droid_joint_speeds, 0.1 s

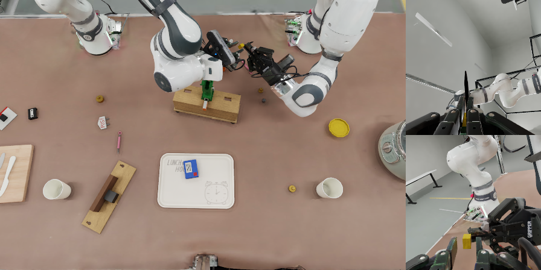R joints 63 23 -15 -105 83 105 -107, 243 126 276, -63 69 -36, 78 56 -29, 26. L joints -29 30 10 -135 -76 60 -85, 215 169 245, -60 -70 37, 1 -47 -88, 4. Camera 852 20 1050, -33 -2 -94, -1 100 -2

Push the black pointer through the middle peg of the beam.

[0.05, 0.00, 0.00, -0.01, 0.03, 0.08, 0.03, 0.69, 0.00, 0.00, 0.00, 0.00, 0.00, 0.00, 0.00, 1.00]
